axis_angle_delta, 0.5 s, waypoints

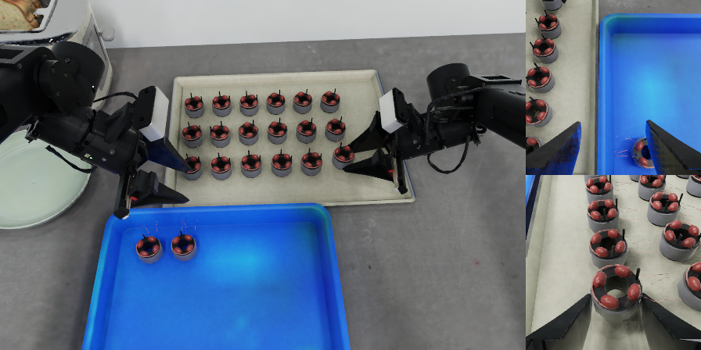R 512 -159 26, 12 83 -55, 99 -16 -2, 35. L 421 99 117, -4 -69 -72, -100 3 3, 48. Camera 74 14 604, 58 -4 -81, -7 -100 0

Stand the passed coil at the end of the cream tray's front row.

right position: 0.1 0.0 -1.3; rotation: -0.32 -0.93 -0.20 0.4; gripper: 2.0
left position: 0.0 0.0 0.0; rotation: 0.46 -0.04 -0.89 0.1; gripper: 4.8
